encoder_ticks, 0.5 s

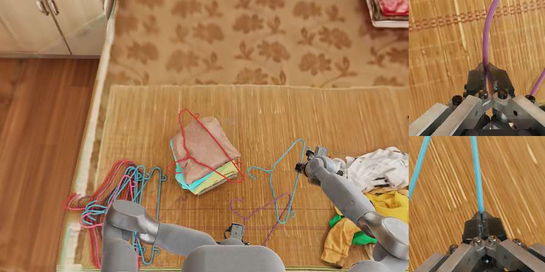R joints -11 41 -48 65 114 -30 31, 587 -376 65, 36 -1 -93, -28 -95 -10, 5. L joints 12 -78 79 -100 -113 -6 -70, 274 -102 66, 30 -17 -94, -18 -98 12, 5. Camera 16 48 1469, 46 0 -89, 2 -100 1
1927,2512,1499,2782,3344,1711,2404,5,2183,1161,2949,909,764,1976,1247,5

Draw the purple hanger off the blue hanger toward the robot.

1981,2607,1426,2561,3317,1669,2244,0,2210,1158,2915,947,744,2015,1273,0
